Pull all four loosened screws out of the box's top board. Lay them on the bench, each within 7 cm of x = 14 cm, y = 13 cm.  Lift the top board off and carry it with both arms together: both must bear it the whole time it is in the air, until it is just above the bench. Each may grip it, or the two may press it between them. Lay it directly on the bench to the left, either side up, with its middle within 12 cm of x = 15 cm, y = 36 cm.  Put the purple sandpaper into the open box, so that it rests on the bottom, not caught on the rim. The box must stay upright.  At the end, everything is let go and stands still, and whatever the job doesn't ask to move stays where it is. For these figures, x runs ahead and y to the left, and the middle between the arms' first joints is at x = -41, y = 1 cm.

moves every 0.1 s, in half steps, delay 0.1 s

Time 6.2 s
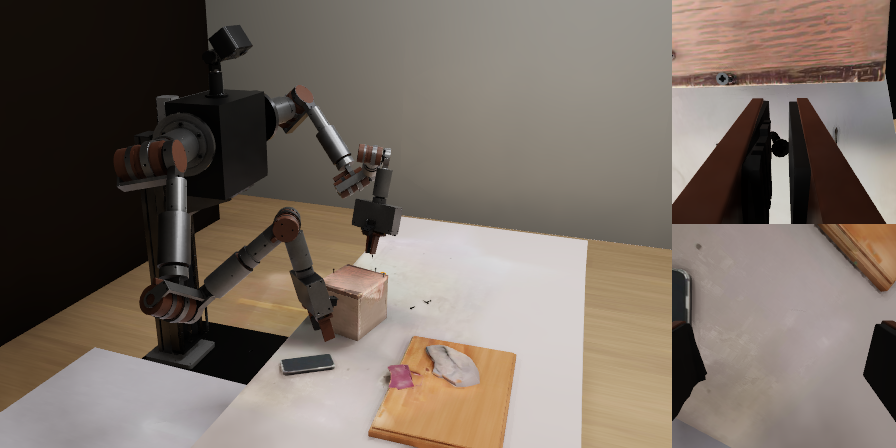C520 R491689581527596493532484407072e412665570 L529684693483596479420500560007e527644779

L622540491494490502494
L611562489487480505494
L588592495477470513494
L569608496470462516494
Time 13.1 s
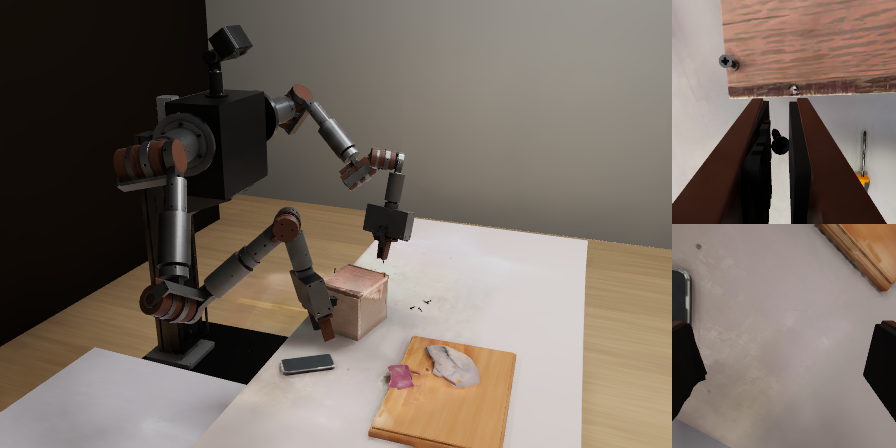C520 R491689581527596493532484407072e412665570 L537686687483596479420499561007e531636776

L572582533479480512494
L552606530474476516494
L533614520472476517494
L517612517478480515494
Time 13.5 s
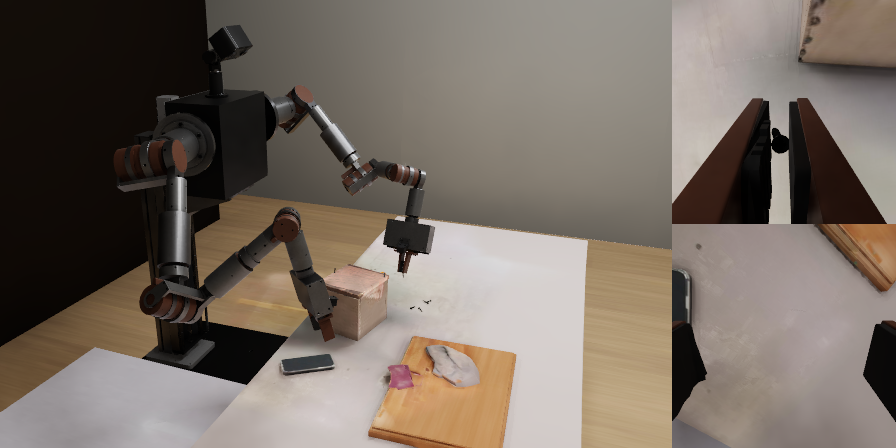C520 R491689581527596493532484407072e412665570 L551702692480590460413502549007e532645789

L510600511480482514494
L505578507486488509494
L502560506493494505494e473526497
L501540502e481514490
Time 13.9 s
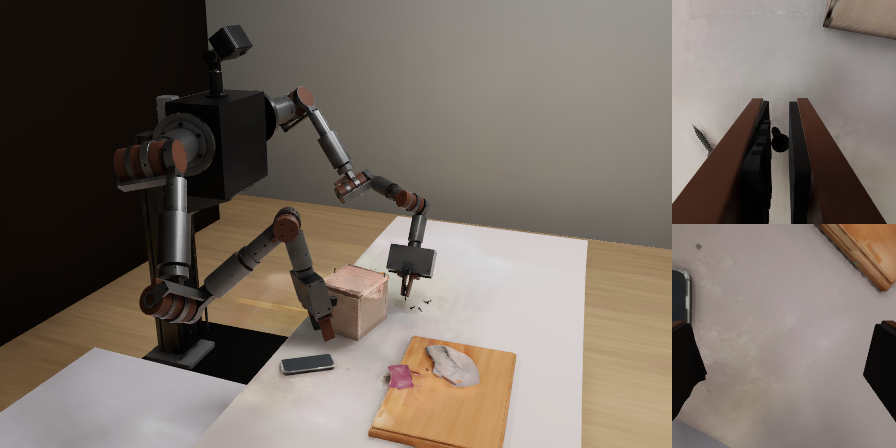C520 R491689581527596493532484407072e412665570 L553722695478582448408500539007e526656797

L498528501
L498514501501500502520
L500504500501500502520
L500500500500500500511
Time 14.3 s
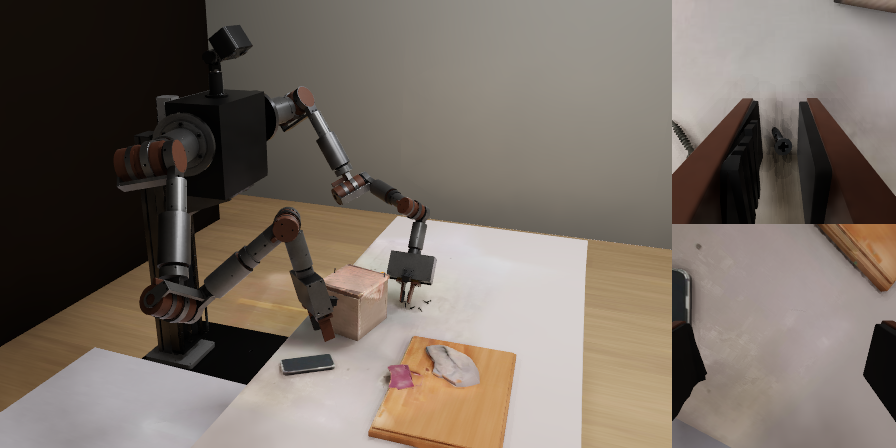C520 R491689581527596493532484407072e412665570 L554726695478582447408500538021e524657796

hold
hold
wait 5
L499484498
L499466496
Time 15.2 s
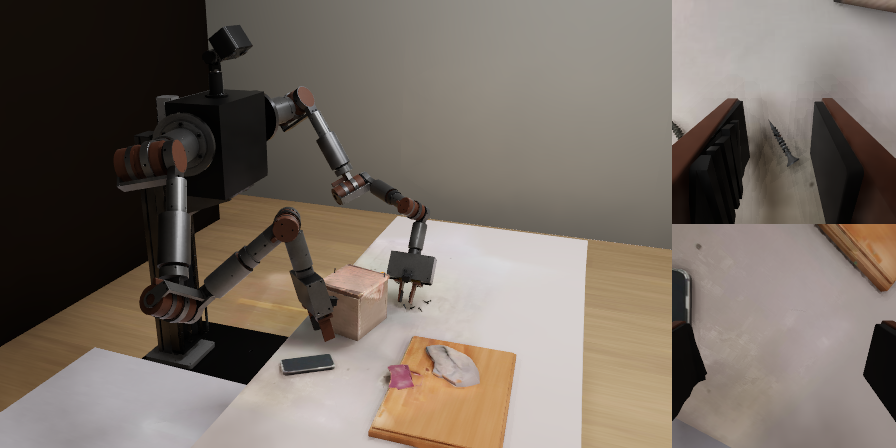C520 R491689581527596493532484407072e412665570 L553726694478581446407500538026e524657796

L495430493
L493400492
L491382486
L487376483
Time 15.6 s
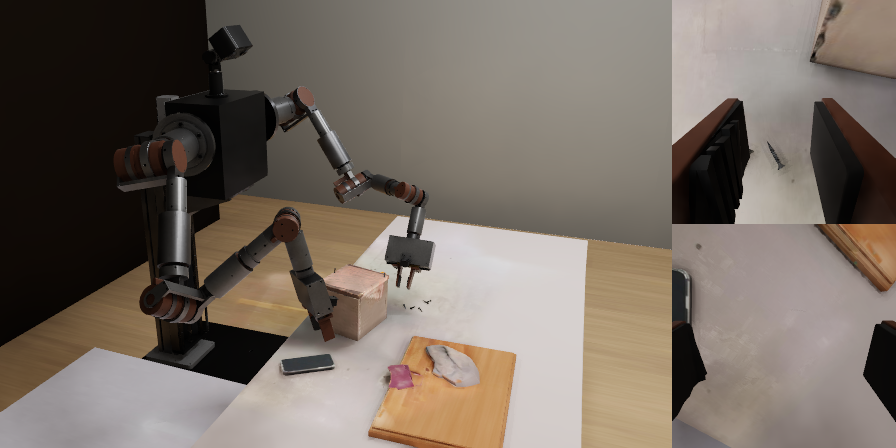C520 R491689581527596493532484407072e412665570 L551709693477581446407498538026e526655796

L476380470503502497500e508474463
L468388459504504494500e504466443
L445416439522522485500
L436444430544538475500
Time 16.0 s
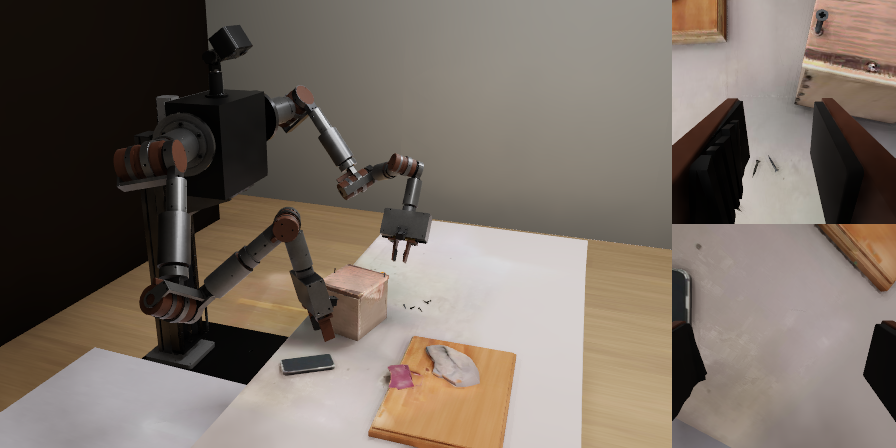C520 R491689581527596493532484407072e412665570 L546687687478585452409499541026e528648788

L443480434538534475500
L455512446525524482500
L474530476514510493500
L491526493
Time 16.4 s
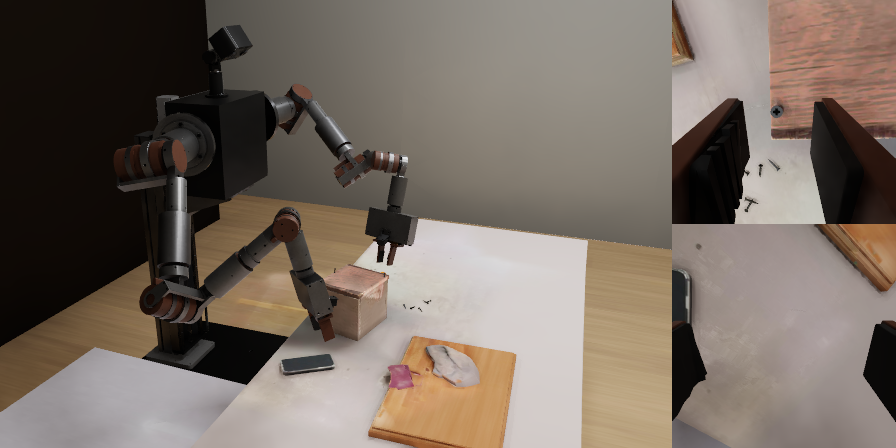C520 R491689581527596493532484407072e412665570 L534685675483596478420499559026e526630765

L499514498e508496505
L500504500e511492507
hold
hold
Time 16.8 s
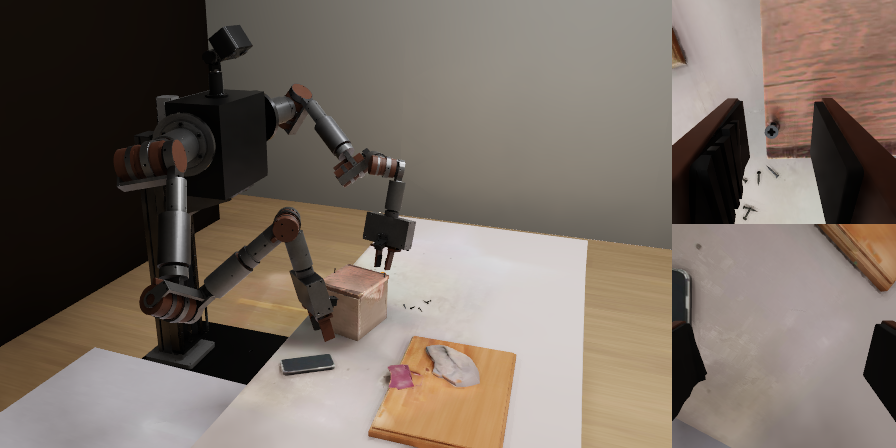C520 R491689581527596493532484407072e412665570 L534688675483596479420499560026e525628763

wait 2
L504514500
L509528501
L507530502
L503526501
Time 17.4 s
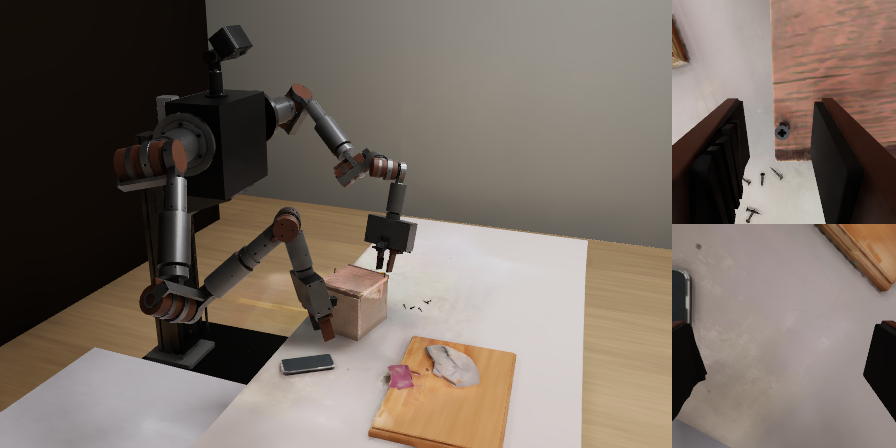C520 R491689581527596493532484407072e412665570 L535690674484596479420500559026e525629764

L500514500500502500474
L498506501500502500474e507496506
L498500501500500500494e508496505
L501500502500500500494
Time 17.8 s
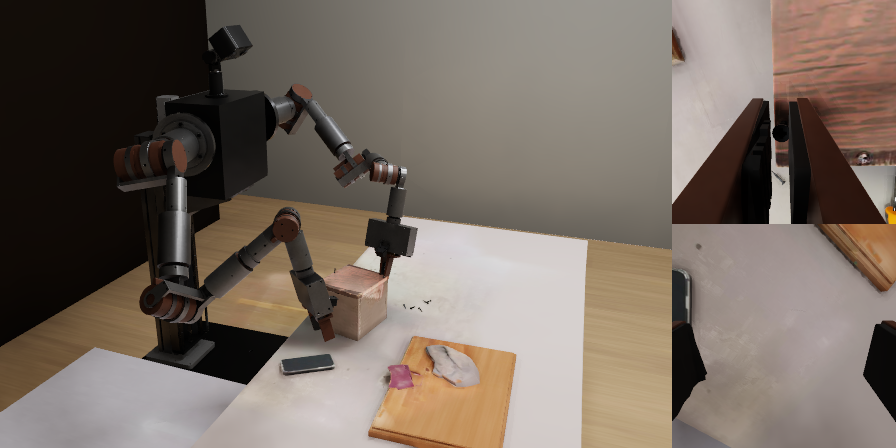C520 R491689581527596493532484407072e412665570 L535693674484596479420500560007e525629764

L500500500500500500494
L500492500
L502484499
L502472499
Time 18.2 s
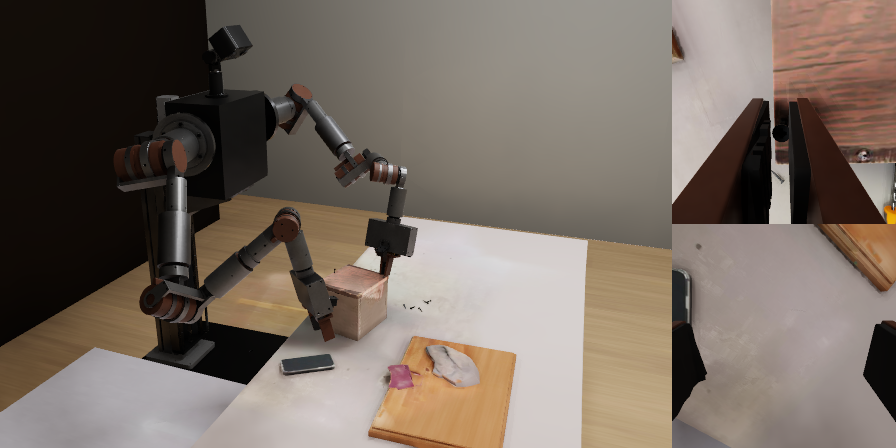C520 R491689581527596493532484407072e412665570 L535692674484596479420500560007e526628764

L499462498
L499464498
L502470499
L502484499
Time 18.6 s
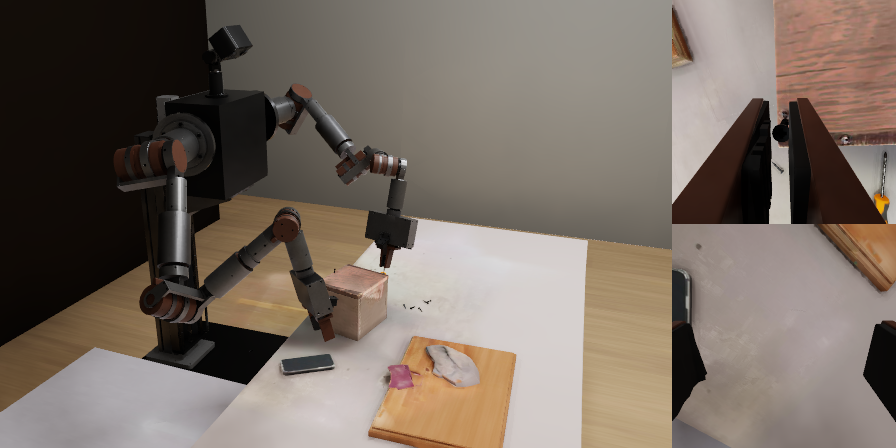C520 R491689581527596493532484407072e412665570 L535686674484597479420500560007e527626764

hold
hold
hold
L507500512
L514500527
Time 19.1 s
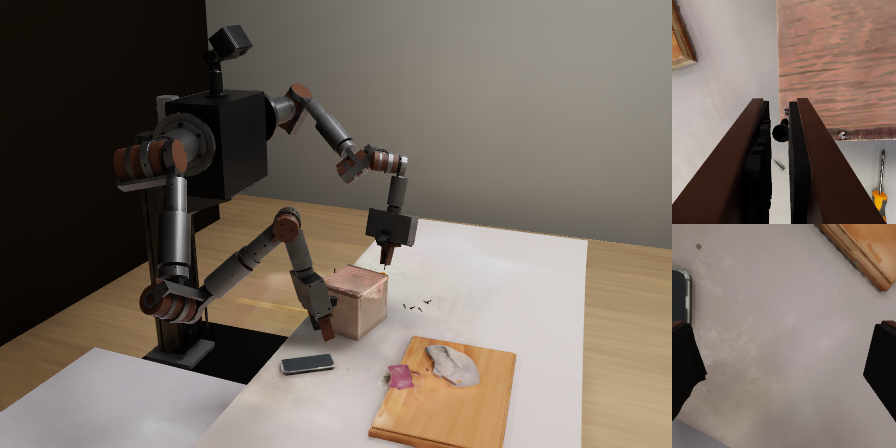C520 R491689581527596493532484407072e412665570 L536684675484597479420500560007e528626765

L533512554
L547524576
L547556576489494506494
L540584566478488515494
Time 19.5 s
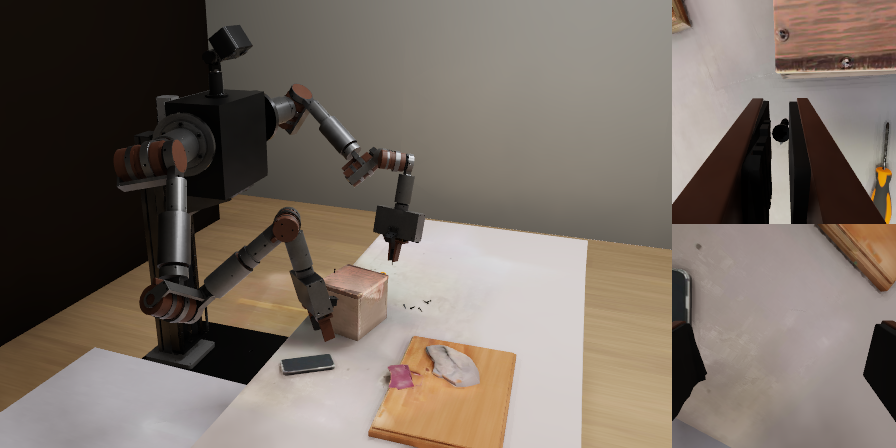C520 R491689581527596493532484407072e412665570 L543687686484596477420501559007e532632775

L528608552475484518494
L518616536473484519494
L509608524477486517494
L505600519481488513494
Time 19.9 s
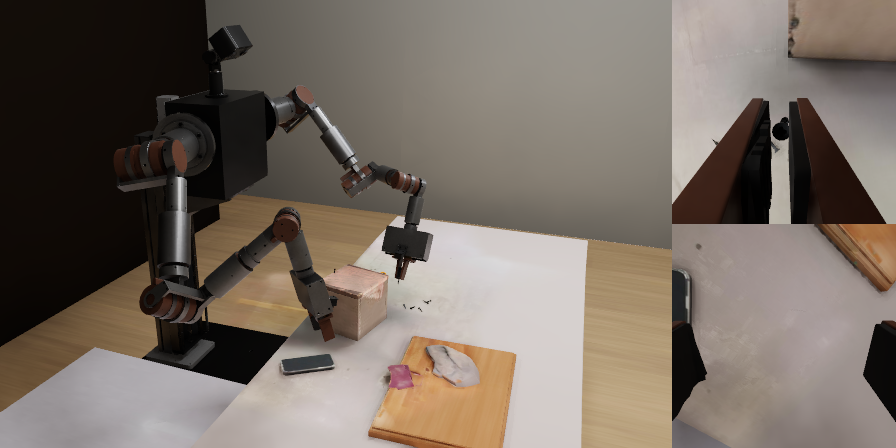C520 R491689581527596493532484407072e412665570 L549708694476587457414502551007e531649794

L502578510488492509494e466542512
L498560507494496507494e471528498
L498538501
L500528500
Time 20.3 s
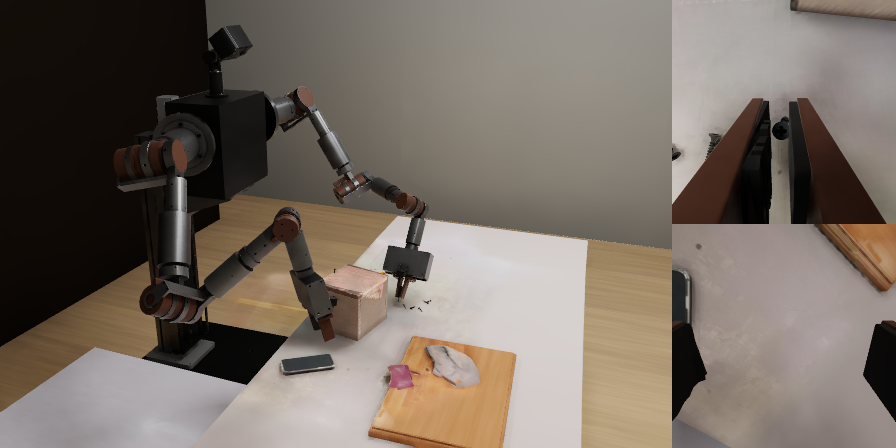C520 R491689581527596493532484407072e412665570 L550724697474582449411500546007e525657798

L500514500500500500520
L498504501500500500520
L500500500500500500511
hold
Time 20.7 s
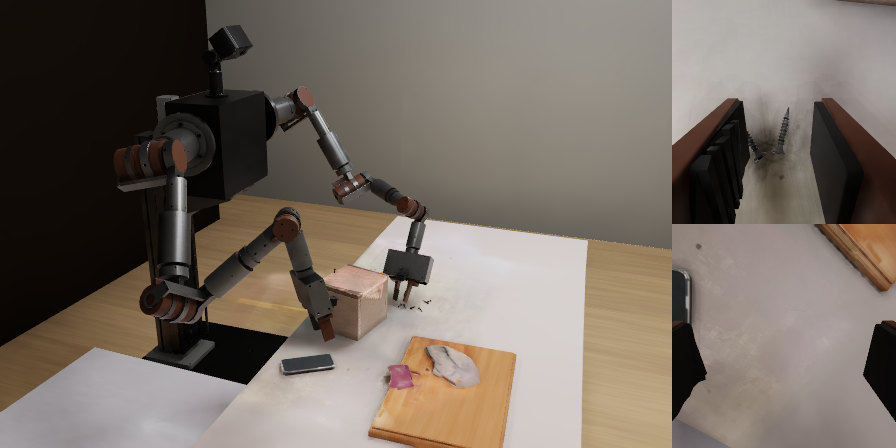C520 R491689581527596493532484407072e412665570 L550726697474582449411500546026e525657797

hold
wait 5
L496486500
L493472498
L486438497
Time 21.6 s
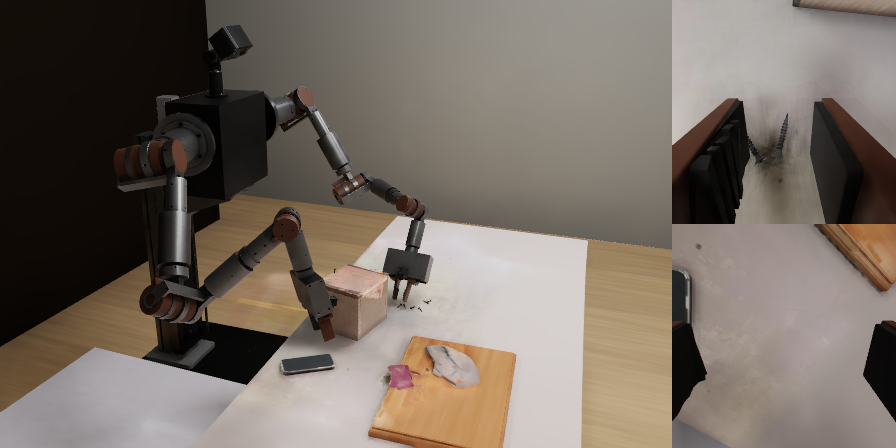C520 R491689581527596493532484407072e412665570 L549724696473581448411500546026e525657798

L481410494
L478394491
L473388491
L458390486e499496485
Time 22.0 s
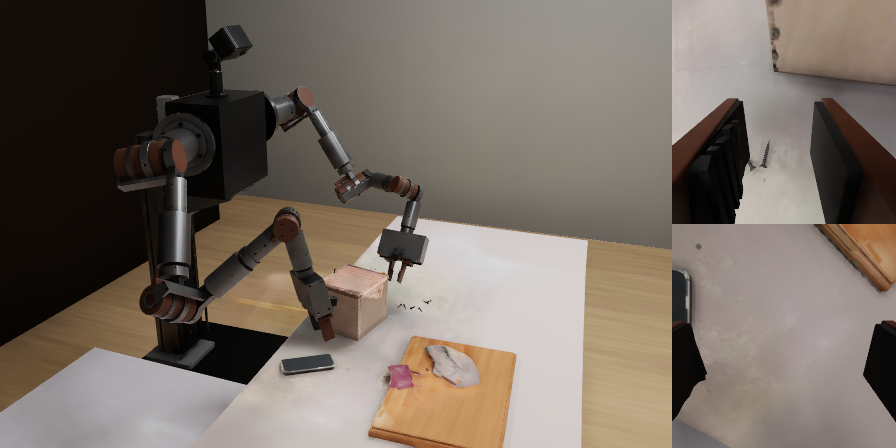C520 R491689581527596493532484407072e412665570 L544705695472581448411499546026e527656799

L448396481e493498475
L426412474506504493500
L410430471517510487500
L396454466522514485500
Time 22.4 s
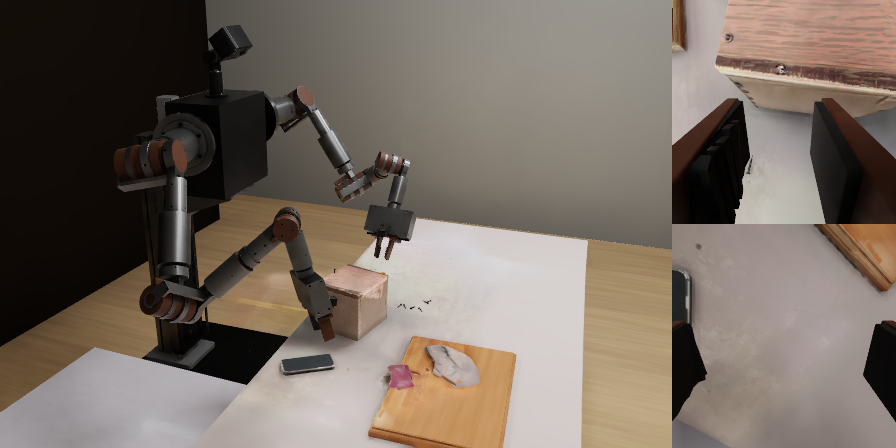C520 R491689581527596493532484407072e412665570 L531686692474585453412499547026e526654793

L391472464524516485500
L387488465524516485500
L391498464522514483500
L415516472515510488500
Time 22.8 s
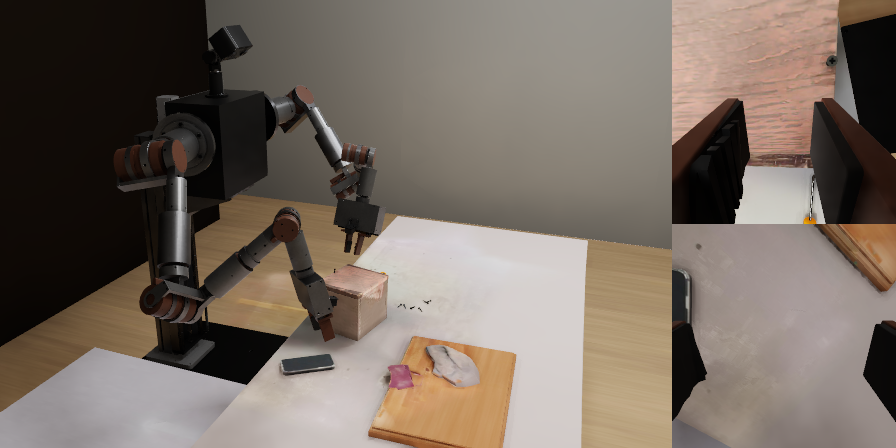C520 R491689581527596493532484407072e412665570 L508681685480594472417500556026e522647776

L439530480511508494500
L469532492506504498500
L490526497
L497514499
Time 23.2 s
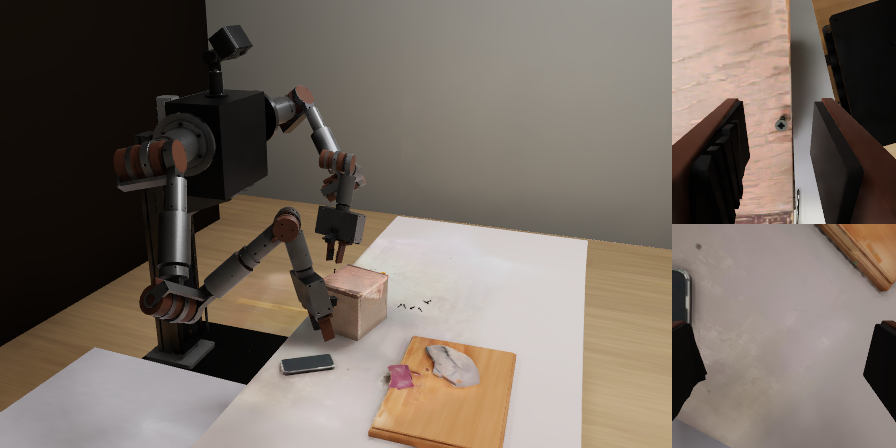C520 R491689581527596493532484407072e412665570 L498685681483596479420499560026e516646768

L500504500
hold
hold
L501514502
L501528504
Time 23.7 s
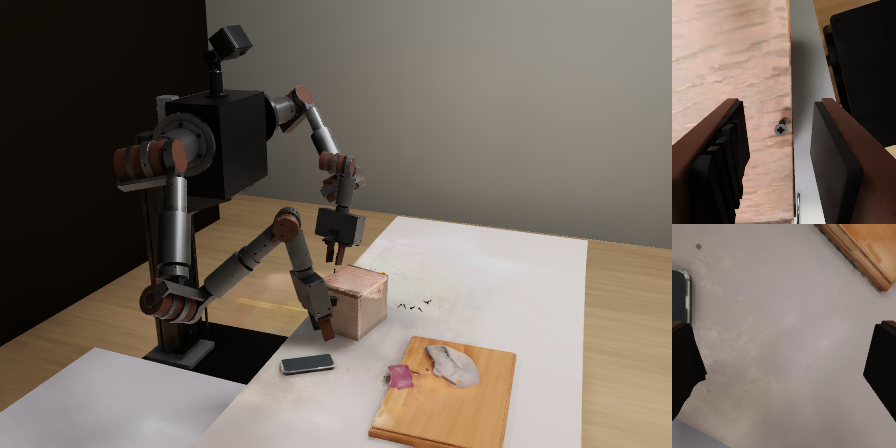C520 R491689581527596493532484407072e412665570 L498687681483596478420500560026e516647768

L500530506
L500526504
L501516502500500500474
L500506500502500499474e491506499
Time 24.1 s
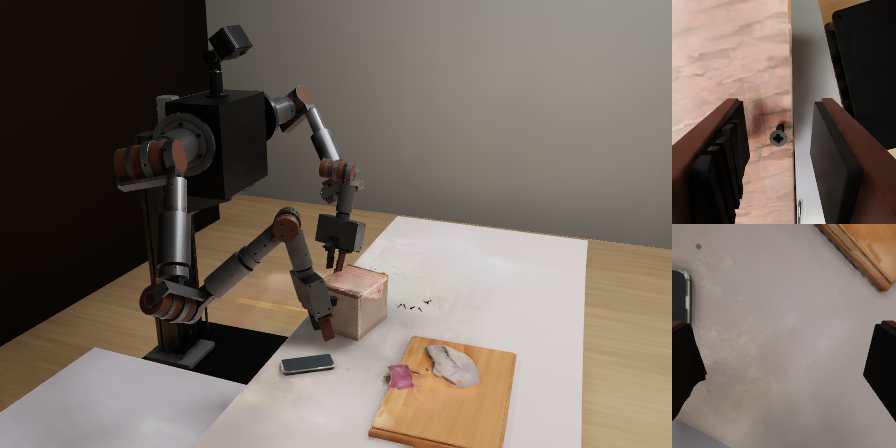C520 R491689581527596493532484407072e412665570 L498692682483596478420500560017e515649770

L500500500500500500494e492504496
L498500501500500500494
L500500500500500500494
L499494496
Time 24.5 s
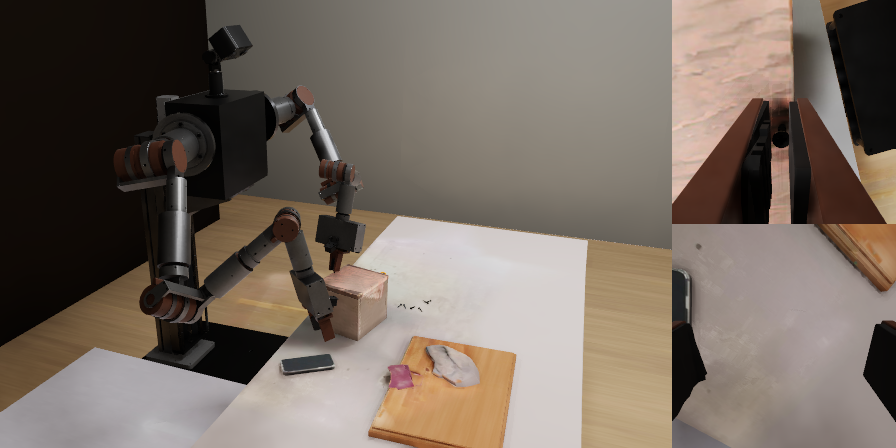C520 R491689581527596493532484407072e412665570 L498692682484596478420500560007e515650770

L496486495
L497472497
L500462500
L500462500
L499466498
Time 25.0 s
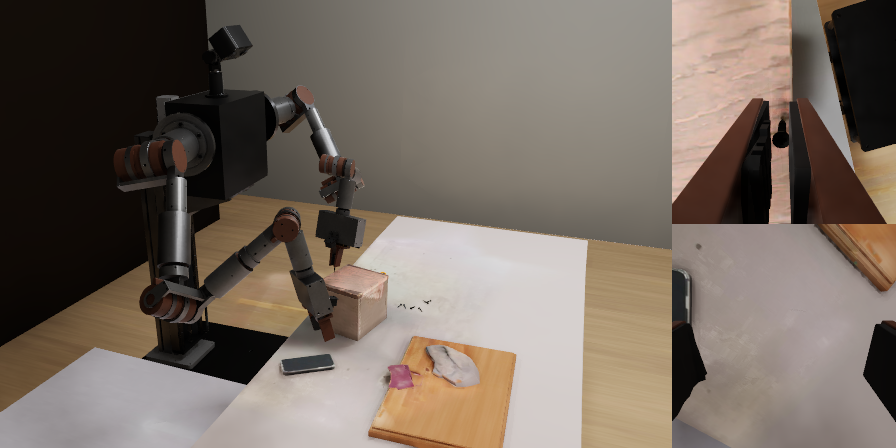C520 R491689581527596493532484407072e412665570 L498688682484597479420500560007e515648768

L499482498
L499494498
hold
hold
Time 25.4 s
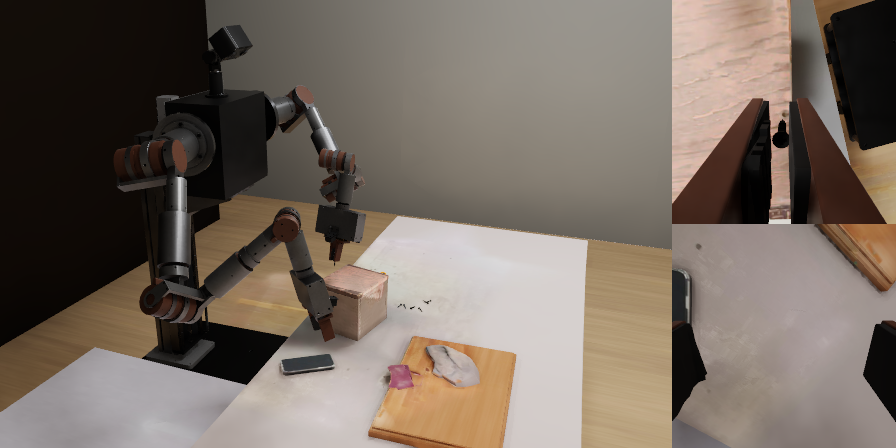C520 R491689581527596493532484407072e412665570 L498684682484596479420500560007e516646768

L517500506
L535498513
L570496527
L600494540
L617506546
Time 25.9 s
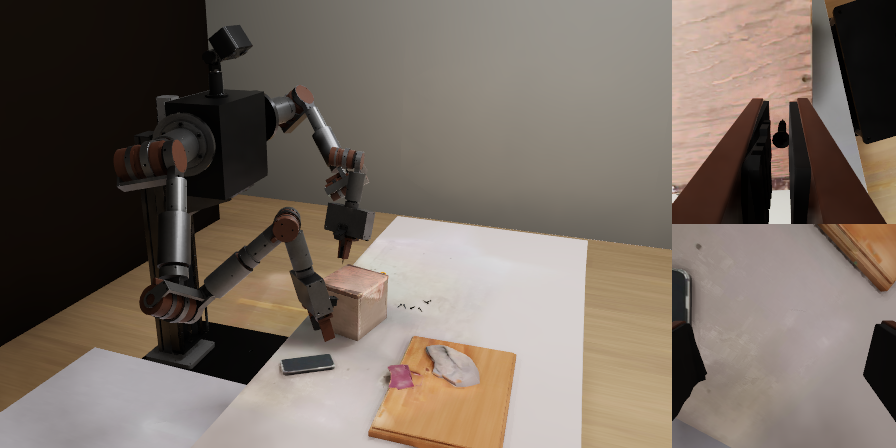C520 R491689581527596493532484407072e412665570 L508683686483596479420500560007e520645772

L622516547
L612544544493496505494
L602566539486494509494
L580596537480492516494
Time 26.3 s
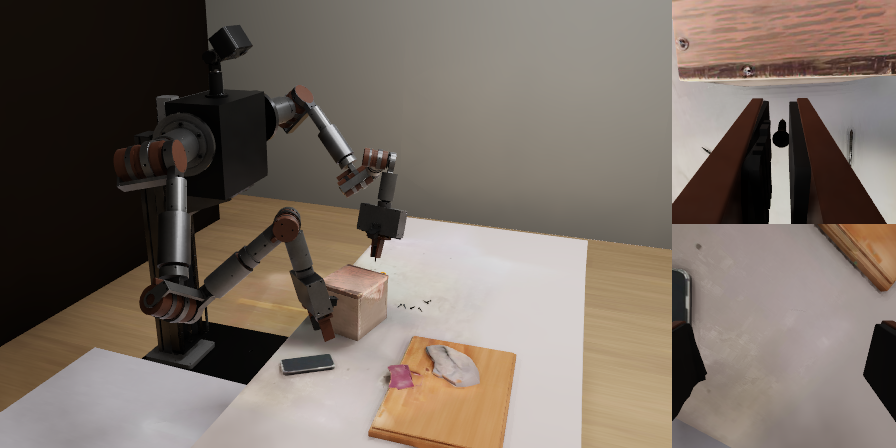C520 R491689581527596493532484407072e412665570 L532689694482595474420501560007e529645784

L564612528473490520494
L543618523475492520494
L530612517478492517494
L518590513487494511494
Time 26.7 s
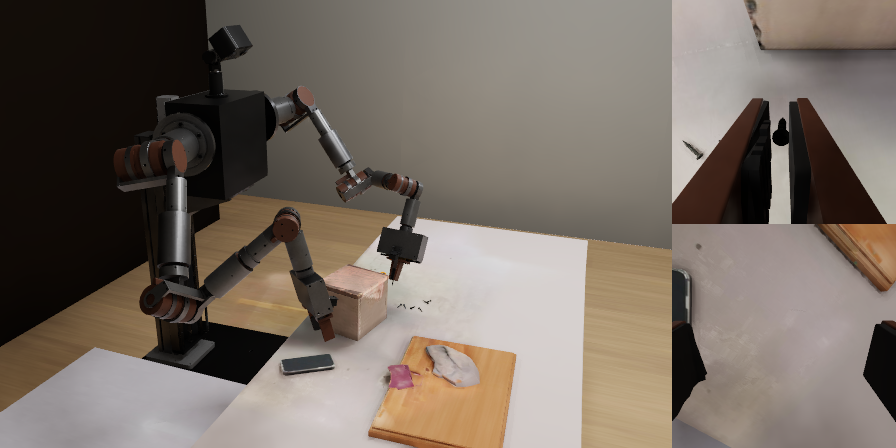C520 R491689581527596493532484407072e412665570 L545711699473586456417502555007e527655797

L508570510493496509494
L503546503e483512489
L500532500e484508487
L499516498500500500520
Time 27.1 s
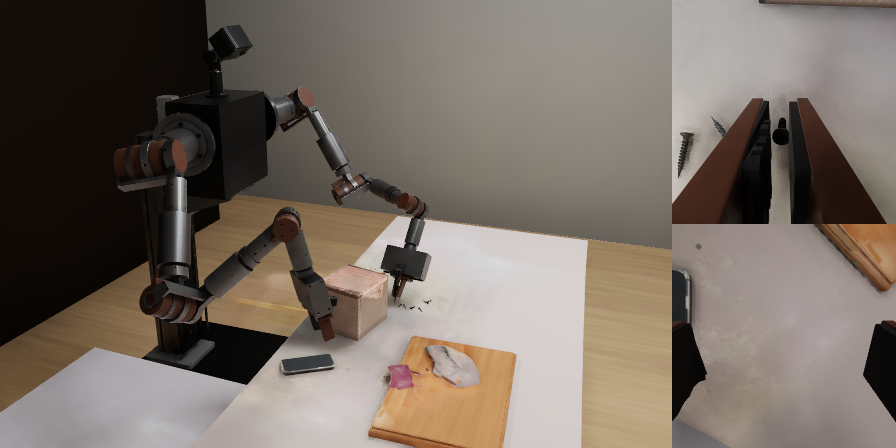C520 R491689581527596493532484407072e412665570 L547724700469581451415500553007e524658798

L500506500500500500520
L500500500500500500511
hold
hold
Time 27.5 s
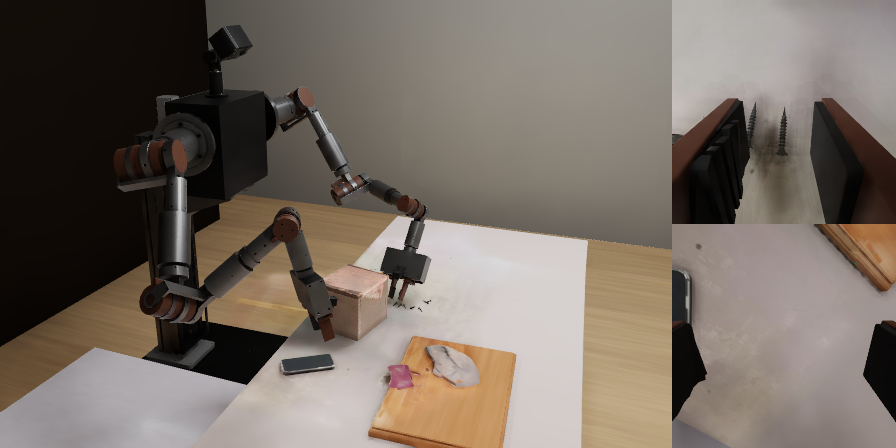C520 R491689581527596493532484407072e412665570 L547726700469581451415500553026e523659798

hold
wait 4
R502498516503506501500 L499482503
R503496531503510501500 L499464503
R508488567507522502500 L498426505
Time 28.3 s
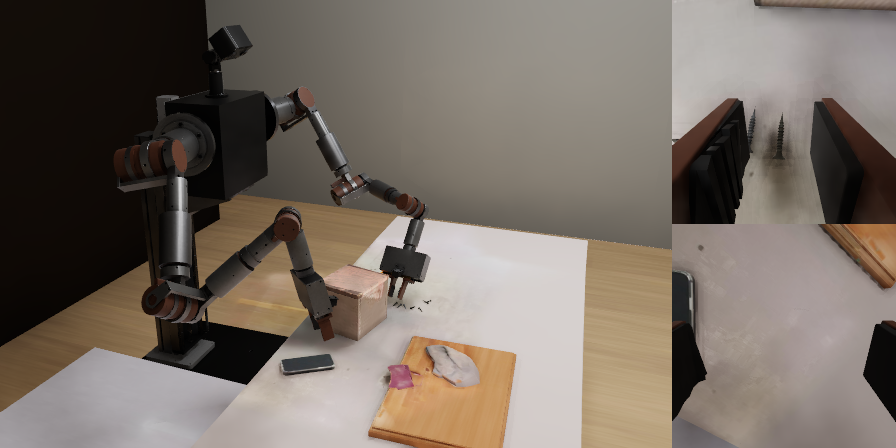C520 R491689583526596493529485406072e415666572 L546723700469581451415500553026e523659798

R510484596510532505500 L496392508
R517480615512536504500e576504572 L495376504
R520478623512538504500e573498575 L492372501
R522482624512538504500 L482392492500498500500e506488483
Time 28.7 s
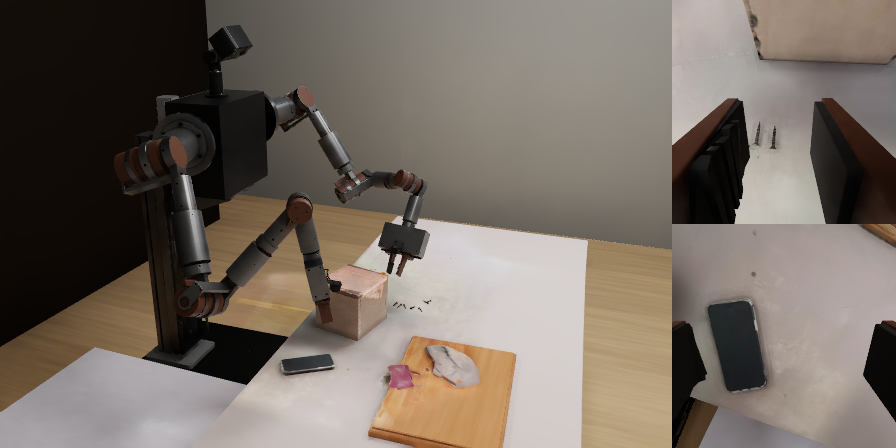C520 R493686603521598493505492400072e426668586 L544701701469581451415499553026e526657801

R525486625512538504500 L474414482501494502500e494496472
R523490615511534500500 L475446477505466513500
R525492602509530497500e535494570 L480472482511442524500
R523498592507528495500e523492557 L479486484513436529500
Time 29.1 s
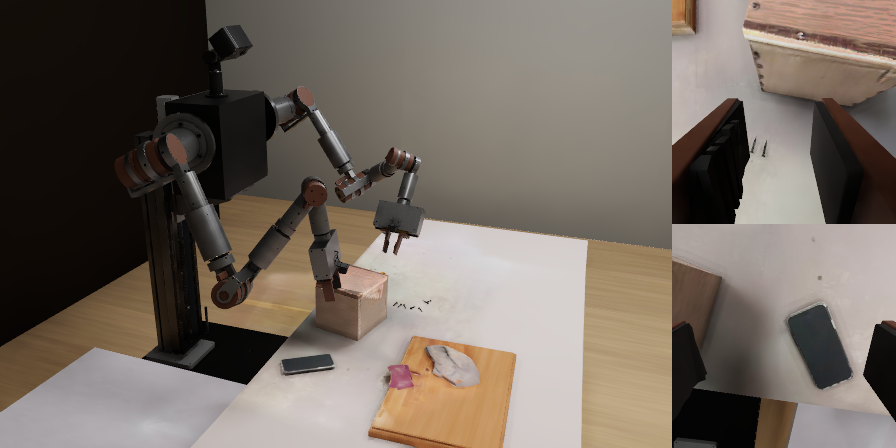C520 R498684627518598496477500403072e438668606 L540685698472581449407491537026e525656797

R526500586504526494500 L477488483513434529500
R526502588506526493500 L475490479512434527500
R526504588506526493500 L473494478512436527500
R526508582504526494500 L470498477513436529500
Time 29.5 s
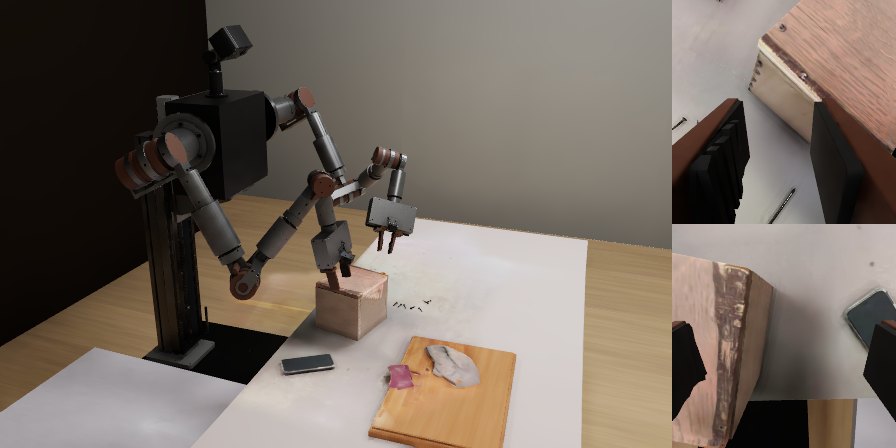C520 R503684645521598495456505410072e441668620 L536683695481582446406469485026e516662792

R525510578504524494500 L469502475513434529500
R516524554505514496500e495500532 L469506473512434527500
R509538531502506499500e489508504 L467508474512436527500e464506471
R503534509 L473522480510456520500e490504497
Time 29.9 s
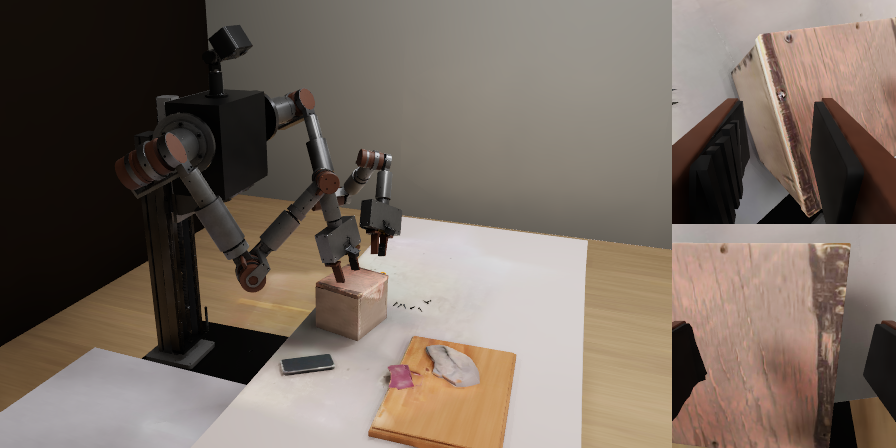C520 R508688659525597495445510417072e441667631 L530684690490584447435454439026e504666783

R499528503 L482536487506474511500
R500516500 L492538495504488505500
R499506498 L495534498e519504527
L501518502e525500527
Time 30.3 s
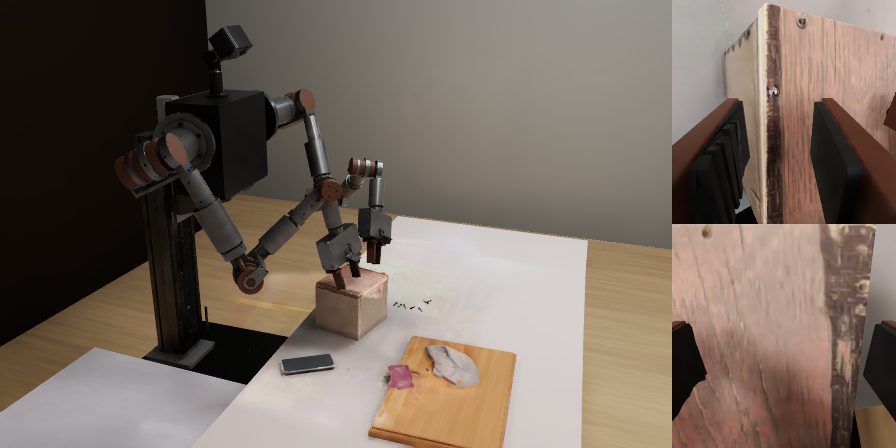C520 R509692659524597495444510418072e439668630 L527690687493585448450452428026e502667783

L504508505
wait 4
R498500501
R496502500 L499502498
R495502498500502500500 L497504497e523494515
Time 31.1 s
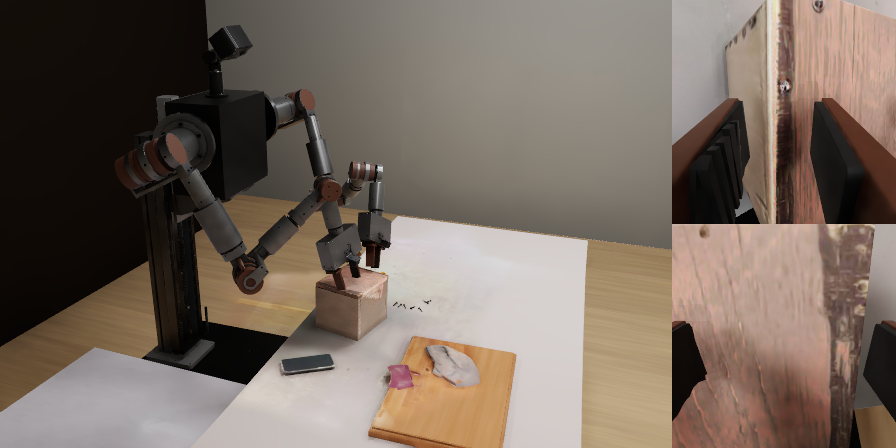C520 R508692659524597495444509418072e439669630 L527693688493586450450453427026e505667786

R497502497 L497504497e530492519
R497502499 L501504502500502500500
L500502500
R497502499e501500487 L499502498
